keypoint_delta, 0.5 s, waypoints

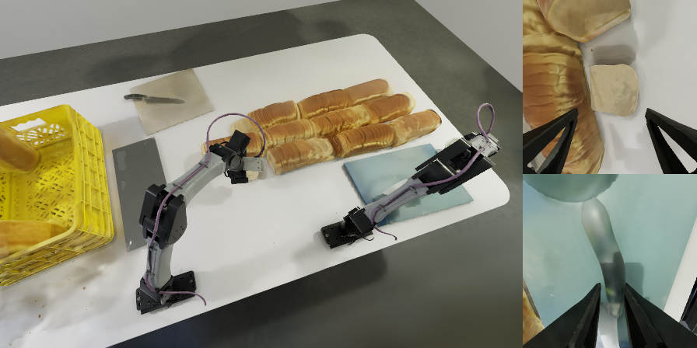R 720 794 380, 12 99 3, 26 0 -97, 28. L -73 789 411, 17 93 31, 7 30 -95, 90. Camera 872, 0 90 44, 100 -1 0

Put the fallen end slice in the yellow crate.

R320499490516500485487499495 L514520506511497496518499497
